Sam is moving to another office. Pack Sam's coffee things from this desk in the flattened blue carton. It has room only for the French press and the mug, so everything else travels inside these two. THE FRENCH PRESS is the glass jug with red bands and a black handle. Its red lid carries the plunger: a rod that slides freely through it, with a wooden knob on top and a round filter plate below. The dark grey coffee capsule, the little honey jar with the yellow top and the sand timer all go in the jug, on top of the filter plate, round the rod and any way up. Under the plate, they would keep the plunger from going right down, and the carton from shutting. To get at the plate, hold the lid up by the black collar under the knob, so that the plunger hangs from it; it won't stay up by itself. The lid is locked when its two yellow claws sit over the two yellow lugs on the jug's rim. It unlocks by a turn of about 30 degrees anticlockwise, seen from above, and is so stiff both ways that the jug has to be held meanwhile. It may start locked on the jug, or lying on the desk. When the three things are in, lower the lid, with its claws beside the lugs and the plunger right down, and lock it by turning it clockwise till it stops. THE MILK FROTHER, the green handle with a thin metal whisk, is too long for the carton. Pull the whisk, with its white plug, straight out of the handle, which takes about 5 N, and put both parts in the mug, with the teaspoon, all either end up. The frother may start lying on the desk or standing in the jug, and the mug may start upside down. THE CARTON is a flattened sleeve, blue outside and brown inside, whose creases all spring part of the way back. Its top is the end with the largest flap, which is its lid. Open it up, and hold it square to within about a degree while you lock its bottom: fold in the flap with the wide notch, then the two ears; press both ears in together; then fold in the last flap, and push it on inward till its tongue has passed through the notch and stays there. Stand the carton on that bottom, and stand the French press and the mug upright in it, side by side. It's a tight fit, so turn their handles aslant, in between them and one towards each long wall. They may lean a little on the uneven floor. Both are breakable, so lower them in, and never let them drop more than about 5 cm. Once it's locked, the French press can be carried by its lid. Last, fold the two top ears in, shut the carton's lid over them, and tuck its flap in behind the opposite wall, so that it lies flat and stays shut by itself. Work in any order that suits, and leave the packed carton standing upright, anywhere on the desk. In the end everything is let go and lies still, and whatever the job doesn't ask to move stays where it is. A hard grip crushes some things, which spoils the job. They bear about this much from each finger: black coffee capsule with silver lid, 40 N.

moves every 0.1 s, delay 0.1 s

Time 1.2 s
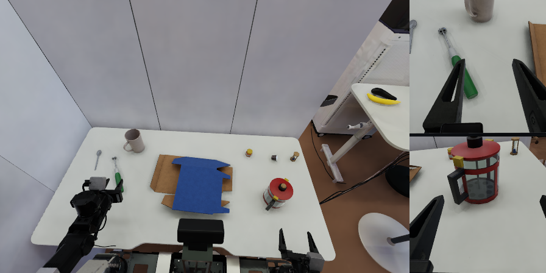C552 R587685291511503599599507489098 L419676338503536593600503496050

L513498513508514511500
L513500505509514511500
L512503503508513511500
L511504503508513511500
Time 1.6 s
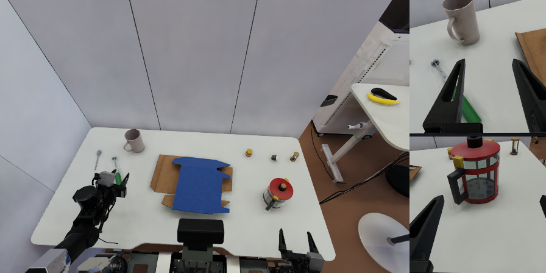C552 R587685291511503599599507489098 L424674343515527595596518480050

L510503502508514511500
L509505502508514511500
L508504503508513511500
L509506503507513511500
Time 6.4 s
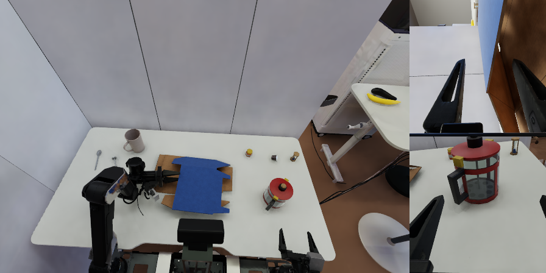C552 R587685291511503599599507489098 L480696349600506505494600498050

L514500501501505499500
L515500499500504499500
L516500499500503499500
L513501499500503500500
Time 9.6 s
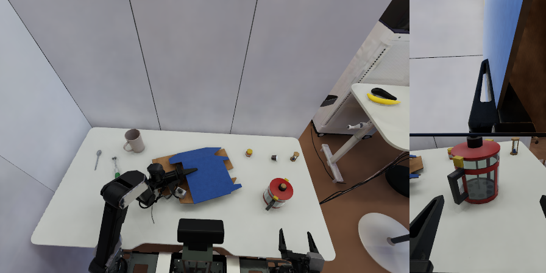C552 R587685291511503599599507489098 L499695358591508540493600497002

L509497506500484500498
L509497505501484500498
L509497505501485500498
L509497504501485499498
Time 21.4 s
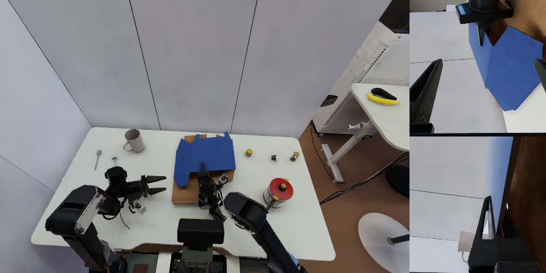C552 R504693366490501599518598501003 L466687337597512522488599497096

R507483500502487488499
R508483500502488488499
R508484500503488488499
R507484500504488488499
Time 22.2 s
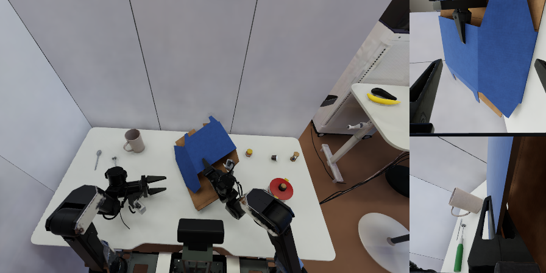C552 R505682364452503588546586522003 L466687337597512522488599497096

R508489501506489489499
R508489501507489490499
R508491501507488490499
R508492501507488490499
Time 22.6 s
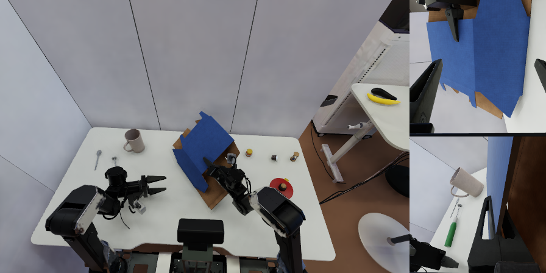C552 R505678363436504577553575540003 L466687337597512522488599497096

R508493502508489491499
R507493502509489491499
R507495502509488492499
R507496502509488493499
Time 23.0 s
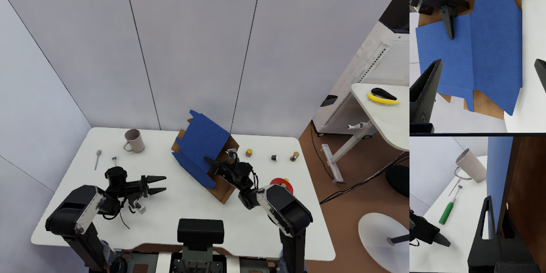C552 R506675362423505564553562558003 L466687337597512522488599497096

R507497502509489493499
R507498502510488493499
R506498502510488494499
R506500503510488494499
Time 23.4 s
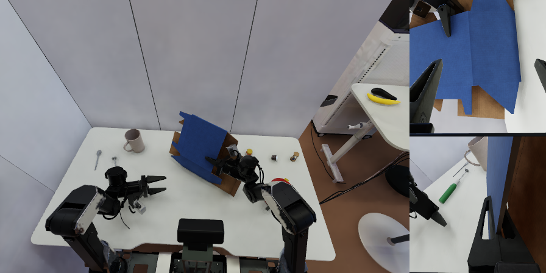C552 R507673361413506548545547576003 L466687337597512522488599497096

R505502502510488494499
R505503502510488495499
R505504502511488496499
R505506502511488497499
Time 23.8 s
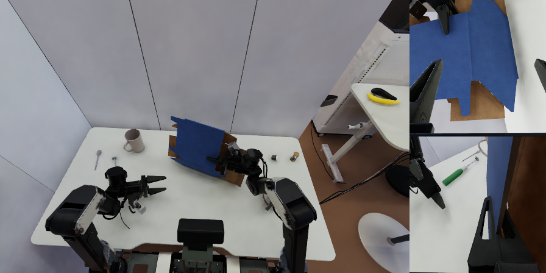C552 R508672360405506532532529590003 L466687337597512522488599497096

R505508502510488497499
R504509502510488497499
R504509501510487498499
R504509500510487498499
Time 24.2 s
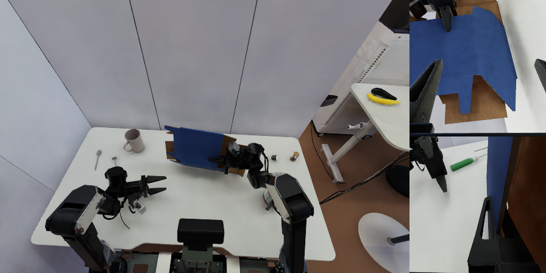C552 R509673359401506514515512598003 L466687337597512522488599497096

R503516493506493498499
R502521485
R500524477
R499527474498499499499
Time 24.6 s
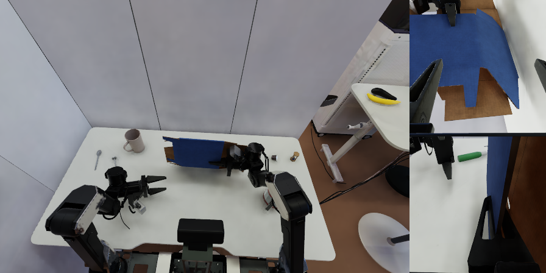C552 R511677355400506507507500600003 L466687337597512522488599497096

R498532475497499499499
R498533477497499499499
R498534481496499498499
R498533485496499498499
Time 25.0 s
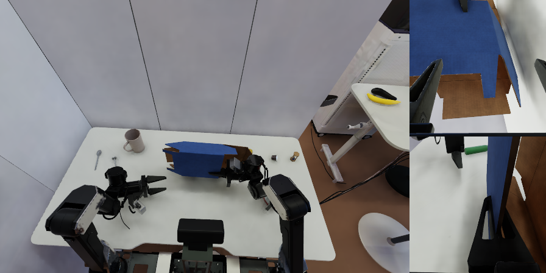C552 R510685347400505507506497600003 L466687337597512522488599497096

R498529488496500499499
R499526491496500499499
R499524492495499498499
R499521494495499498499
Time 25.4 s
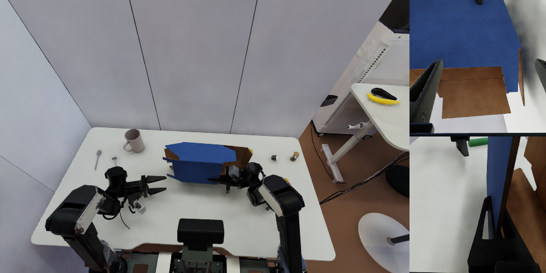C552 R510691344400505507507496600003 L466687337597512522488599497096

R499517495496499498499
R499516496497500499499
R499516496497500499499
R499517495496499498499
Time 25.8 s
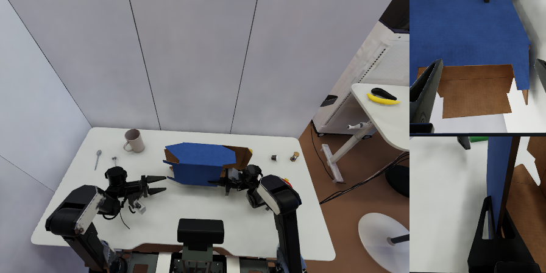C552 R510695343400505507507496600003 L466687337597512522488599497096

R499517495495499498499
R499513496496500499499
R499511497496500499499
R499510497495499499499
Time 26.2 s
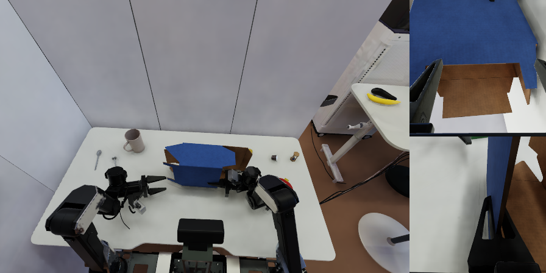C552 R510698343400506507507496600003 L466687337597512522488599497096

R499509497495499498499
R499508498496500498499
R499506498497500499499
R499504498
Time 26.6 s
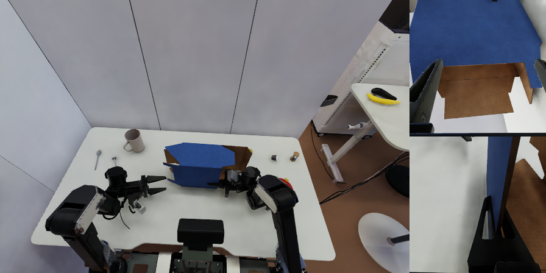C552 R510699342400506507507498600003 L466687337597512522488599497096

R499504498
R499504498
R500504498
R500504498
R500503499
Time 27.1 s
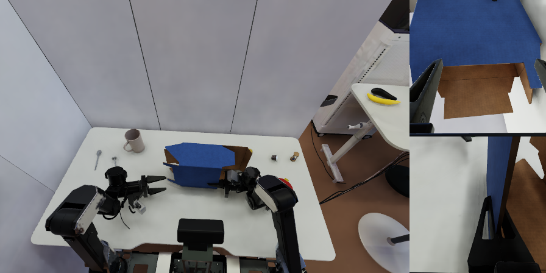C552 R510699342400506507507498600003 L466687337597512522488599497096

R500503499
R500503499
R500503499
R500503499
R500503499
R500503499
R500503499
R500503499
R500503499
R500503499 L514498505
R500503499 L528497511499501500500
R500503499 L523497506
R500503499 L513498513
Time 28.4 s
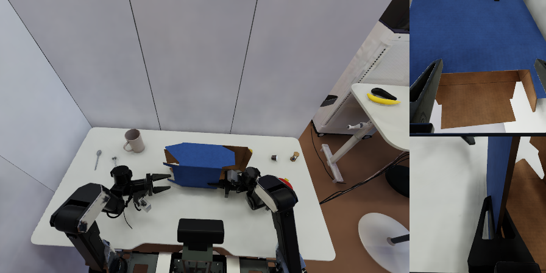C552 R510699342400506507507498600003 L472687339597513522488599495096

R500503499 L507498523
R500503499 L509499526
R500503499 L510499524
R500503498 L514499518
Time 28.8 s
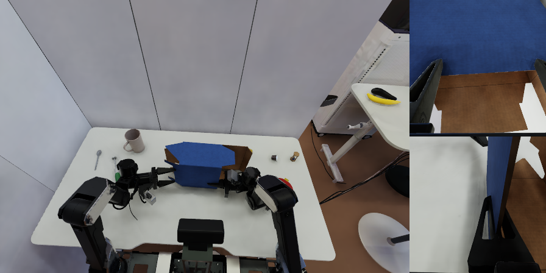C552 R510699343400506508508499600003 L475686346597512521488599497096

R500503498 L518500514
R500498500495498500499 L498503509
R500494503490498500499 L478507506
R500490506487499500499 L473513508499499504500
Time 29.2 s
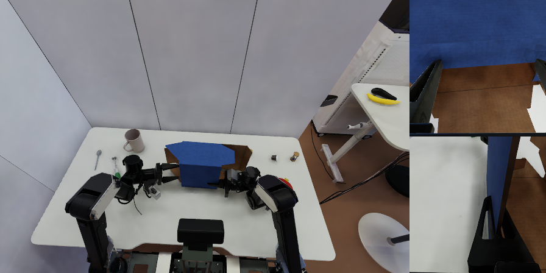C552 R510699343400506507507502600003 L479687350597512521488599497096

R501486508489500500499 L479518510498498508500
R502482510491500501499 L494519510496499511500
R502478512492501502499 L504521512495498513500
R502477513493501502499 L508513517497499509500
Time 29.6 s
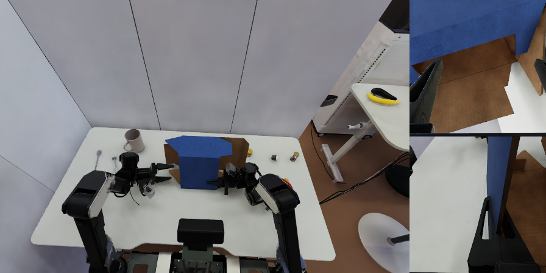C552 R509698344400508503505527596003 L471695354594525522475597494096

R503477514493501502499 L509505520499501504500
R503481511 L507501524
R503485506504501502499 L507500525
R502492497512500502499 L507493514502501497500
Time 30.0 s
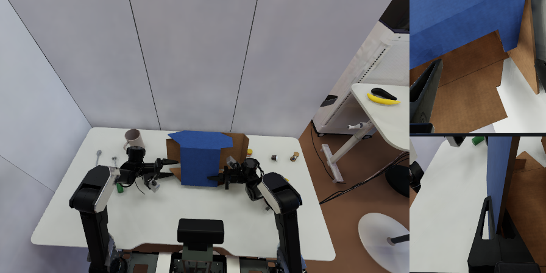C552 R510695348400508505508540591003 L474698361592532521470595490096

R500497489519498502499 L508485504503501494500
R498500486519497502499 L511481499505501493500
R496500487516496501499 L514482497505502493500
R495499488514496501499 L514486497504502494500
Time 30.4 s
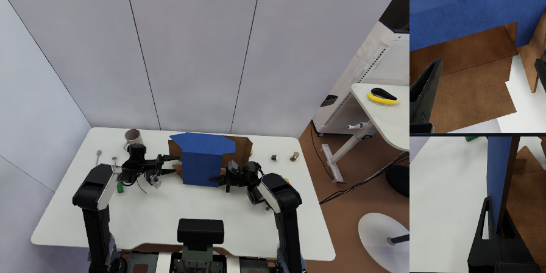C552 R511698347401508509510522597003 L476694364594525522477597491097

R494498488511496502499 L514492497503502495500
R497498494510498502499 L511497498501501496500
R500498499510500501499 L508500498501501497500
R500499499510500501499 L508499498501501497500
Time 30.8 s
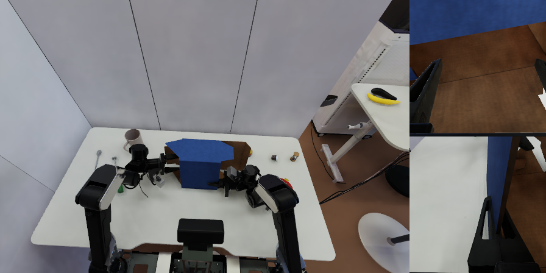C552 R510699343400508505506512599003 L481690364596517522484599496097

R500501500509501501499 L508498499500500497500
R500502500507501500499 L509499499500500497500
R500503501505501500499 L506500499
R500502503 L503501498
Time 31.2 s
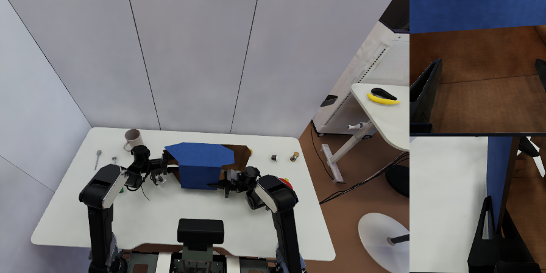C552 R509699341400507505505503600003 L483689364597513521488599497097

R500502503
R500502503
R500502503
R500502503
R500502503
R501502503
R500502503
R500502503
R500502503
R500502503
R500502503
R500502503 L486497496
R500502502503501500499 L472493493
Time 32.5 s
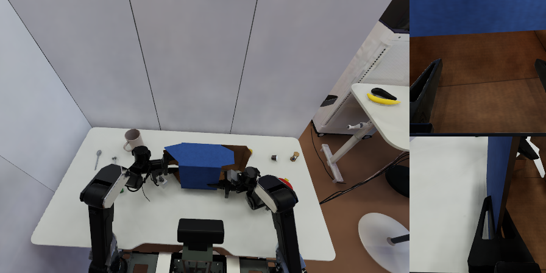C552 R509699341400506505505502600003 L483689363597513521488599496097

R501502502503501500499 L465491493
R500502502 L465488493
R500502503 L466485492
R500502503 L469484494
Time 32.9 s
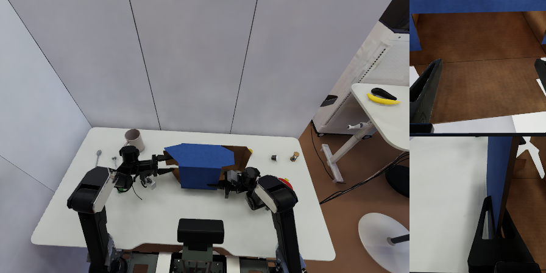C552 R509699341400506505505500600003 L471686360597513520488599496097

R500502503 L480475497
R500502503 L489466499
R500502503 L493461498
R501502503 L503466506
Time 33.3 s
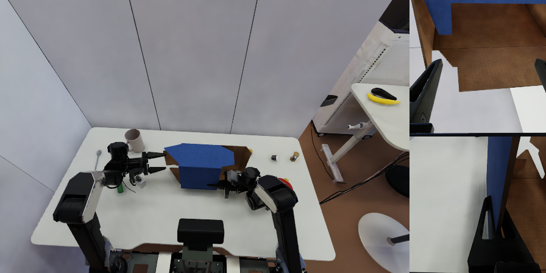C552 R509699341400506505505500600003 L464677358597513521488599494097

R500502503 L512472515
R500503503 L517495517
R500502503 L516515515
R500502503 L509532509
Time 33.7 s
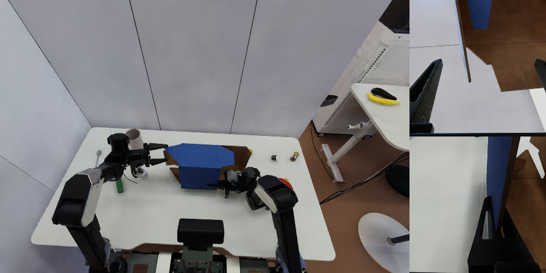C552 R509699341400506505505500600003 L468669363597512522488599498097

R501502503 L504539503
R501502503 L500527500
R500502503 L505525500
R501502503 L510526500
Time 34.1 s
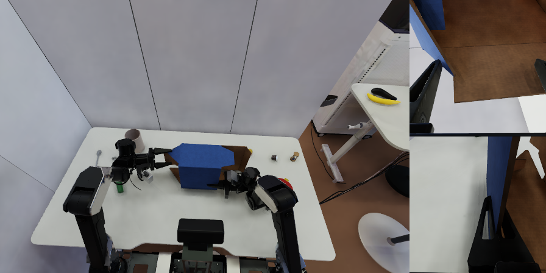C552 R509699341400506505505500600003 L470680364597512522488599498097

R501502503 L517524499
R501502503 L522518498
R501502503 L523509498
R501502503 L521506498
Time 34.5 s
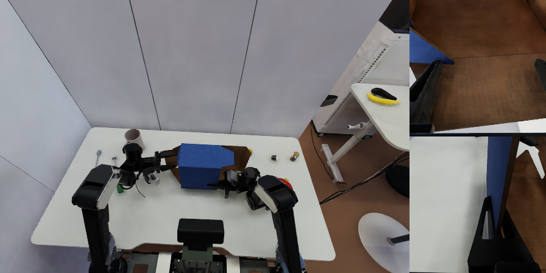C552 R509699341400506505505500600003 L476686365597512522488599497097

R501502503 L518504498
R501502503 L511503498
R501502503 L510502498
R501502503 L509501499
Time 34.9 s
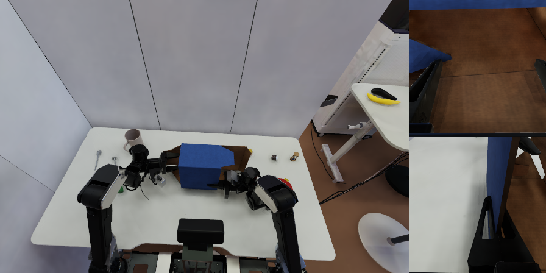C552 R509699341400506505505500600003 L482688364597513522488599497097

R501502503 L511501499
R501502503 L510501498
R501502503 L511501498
R501502503 L511500498
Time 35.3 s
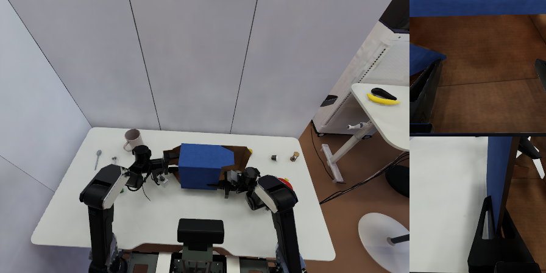C552 R509699341400506505505500600003 L484688364597513522488599496097

R501502503 L509500498
R501502503 L505499499
R500502503 L503498500
R501502503 L503498500
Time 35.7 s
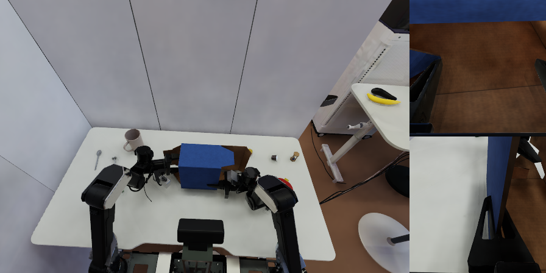C552 R509699341400506505505500600003 L486689363597513522487599495097

R501502503 L503498500
R501502503 L502498500
R501502503 L502499499
R501502503 L501499499
R501502503
R501502503
R501502503
R501502503
R501502503
R501502503
R501502503 L489499497
R501502503 L478498495
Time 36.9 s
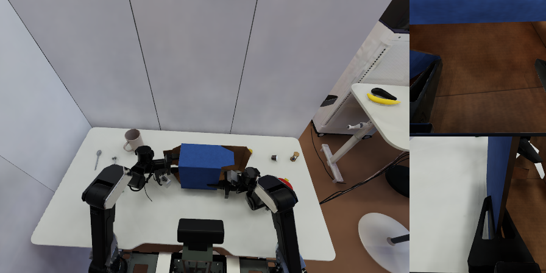C552 R509699341400506505505500600003 L487689363597513522488599496097

R501502503 L469497495
R501502503 L466500497
R501502503 L468503497
R501502503 L471504498
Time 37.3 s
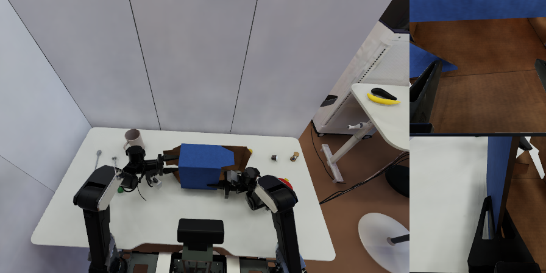C552 R509699341400506505505500600003 L478687361597512519488599498097

R501502503 L475505498
R501502503 L483504500
R501502503 L486504500
R501502503 L486504499
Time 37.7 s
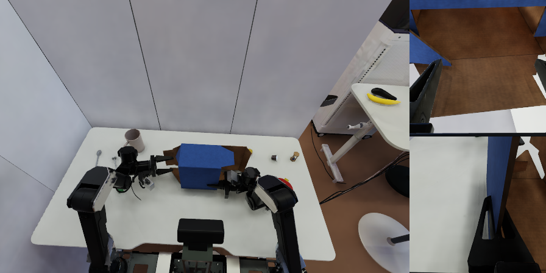C552 R509699341400506505505500600003 L471687360597512520488599498097

R501502503 L485504500
R501502503 L486504500
R501502503 L487504500
R501502503 L488503500
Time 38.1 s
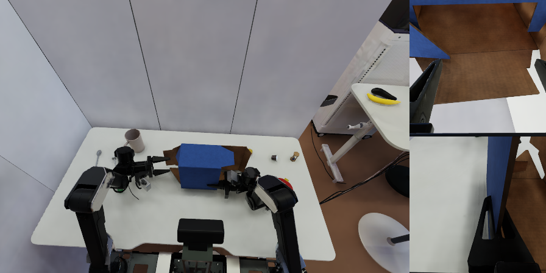C552 R509699341400506505505500600003 L467688359597512520488599498097

R501502503 L488503500
R501502503 L489503500
R501502503 L492503501
R501502503 L494502501
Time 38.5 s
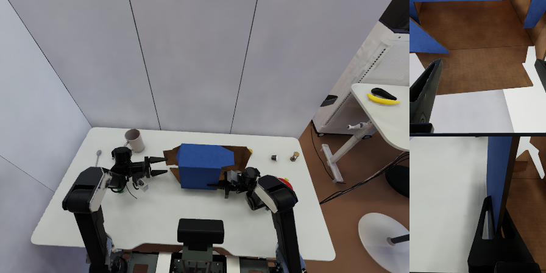C552 R509699341400506505505500600003 L465688359597512520488599498097

R501502503 L495502501
R501502503 L495502501
R501502503 L496502502
R501502503 L496502502
R501502503 L497502501
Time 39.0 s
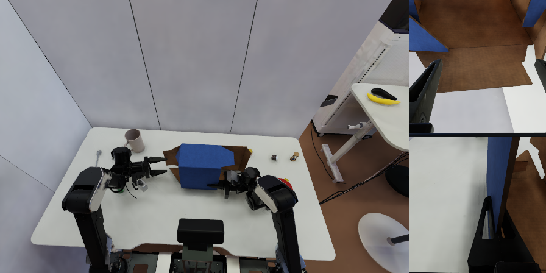C552 R509699341400506505505500600003 L464688359597512520488599497097

R501502503 L498502500
R501502503
R501502503
R501502503
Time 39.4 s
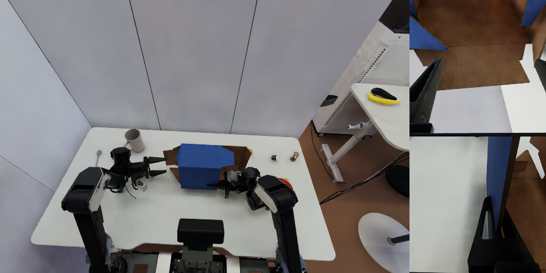C552 R509699341400506505505500600003 L464689359597512521488599496097

R501502503
R501502503
R501502503 L501508501499500505500
R501502503 L502517503498500511500
R501502503 L505517504496500511500
R501502503 L507514505497500510500
R501502503 L511508506498501505500
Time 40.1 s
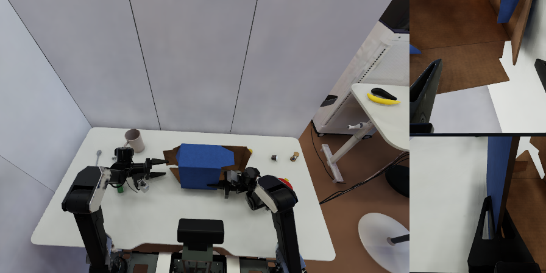C552 R509699341400506505505500600003 L464696360594526522474596494097

R501502503 L514502507
R501502503 L514500508500501499500
R501502503 L514500508
R501502503 L510495506502500494500
